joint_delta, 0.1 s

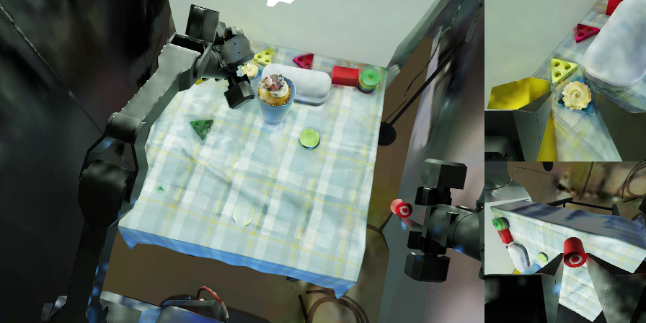R joints -7 90 72 -51 -18 77, 358 -238 133, 37 27 -89, -91 -10 -41, 24. L joints -5 149 128 -28 25 44, 634 127 30, 55 -46 -69, -77 -60 -22, 55. Camera 149 2 753, 33 9 -94, 26 -96 0

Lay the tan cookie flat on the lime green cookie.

R500500500500500500490 L495526528497502503498
